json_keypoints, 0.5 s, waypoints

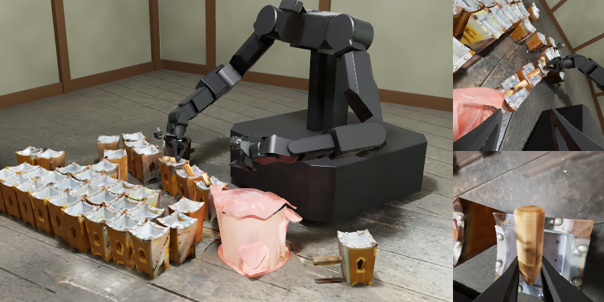R 415 -301 143, 29 34 -89, 15 -94 -31, 22. L 426 120 287, 27 -88 -39, -50 -47 73, 55. Camera 1383 1485 916, -53 -78 -34, -83 56 0
{"right": {"points": [380.7, -342.0, 250.3, 412.1, -280.9, 149.7, 418.4, -320.4, 136.5]}, "left": {"points": [393.9, 226.3, 333.8, 406.9, 102.7, 314.7, 444.7, 137.9, 260.2]}}

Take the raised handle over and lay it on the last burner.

{"right": {"points": [380.2, -341.6, 250.6, 410.9, -275.1, 151.5, 418.9, -327.9, 134.4]}, "left": {"points": [393.8, 227.0, 333.5, 406.6, 103.2, 314.7, 444.9, 138.7, 259.8]}}
